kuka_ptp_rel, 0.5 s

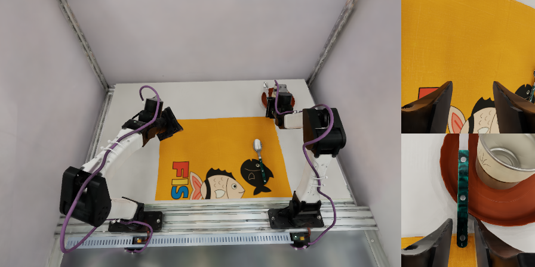R joints 1 117 61 25 3 1, 521 -306 41, 86 -4 -52, -5 -100 0, 27. L joints -20 75 55 -26 3 -42, 322 154 167, 63 -29 -72, 17 -85 50, 49. Camera -190 50 916, 55 0 -83, -2 -100 -1

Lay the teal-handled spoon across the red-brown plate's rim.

R: PTP_REL {A1 0.05, A2 -2.09, A3 1.21, A4 -3.27, A5 0.05, A6 0.03}
R: GRIP(27.6)
L: GRIP(49.7)
